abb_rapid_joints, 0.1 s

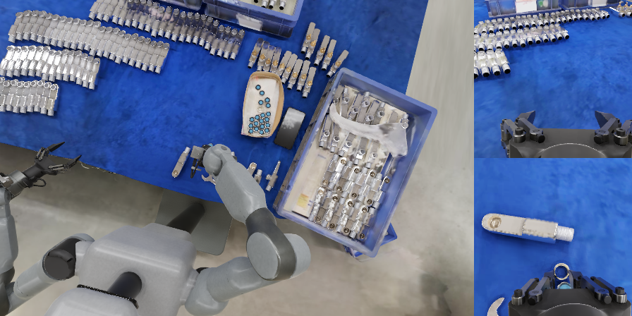R joints 72 64 -120 110 86 -19 -30, 406 -37 14, -1 36 -93, 100 0 -1, 23. L joints 133 -49 -112 -122 -52 36 50, 292 450 120, 75 -32 -58, -37 -93 3, 89. Camera 398 -209 1053, 4 1 -100, 26 -97 0
T_ROB_R: MoveAbsJ [72.1,64.1,-120.0,109.6,86.5,-19.1,-30.3], vmax, fine, tool0;
T_ROB_R: g_MoveTo 22.8;
T_ROB_L: MoveAbsJ [133.1,-48.8,-111.6,-122.1,-52.0,35.5,50.2], vmax, fine, tool0;
T_ROB_L: g_MoveTo 89.4;

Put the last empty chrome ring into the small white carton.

T_ROB_R: MoveAbsJ [72.9,63.9,-120.1,109.3,86.4,-19.2,-31.7], vmax, fine, tool0;
T_ROB_R: g_MoveTo 0.0;
